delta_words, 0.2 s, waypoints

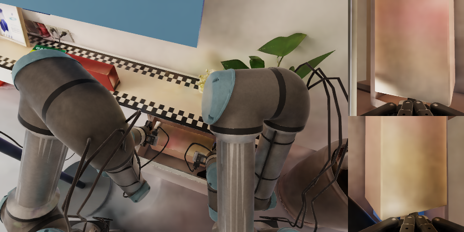R 194 829 298, 16 82 56, 28 -58 77, 0. L -111 830 408, 22 83 51, -28 56 -78, 0. Camera 1018, 1 85 52, 100 -1 0

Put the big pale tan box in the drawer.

R right 2 down 7 away 9 tipnear 1 tipleft 1 L right 5 down 6 away 9 tipnear 1 open 1
